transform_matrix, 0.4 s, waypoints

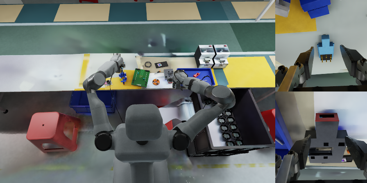R 603 -306 59, 53 4 -85, -5 100 1, 57. L 774 171 54, 50 -3 -86, 7 100 0, 41. Camera -160 26 1257, 47 -1 -88, -2 -100 0
right matrix: -0.847 -0.052 0.528 0.603 -0.040 0.999 0.035 -0.306 -0.530 0.009 -0.848 0.059; gripper: 0.057
left matrix: -0.861 0.069 0.504 0.774 0.060 0.998 -0.034 0.171 -0.505 0.001 -0.863 0.054; gripper: 0.041

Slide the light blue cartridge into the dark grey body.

right matrix: -0.850 -0.054 0.523 0.603 -0.047 0.999 0.027 -0.308 -0.524 -0.001 -0.852 0.057
left matrix: -0.861 0.068 0.504 0.774 0.059 0.998 -0.032 0.171 -0.505 0.002 -0.863 0.054
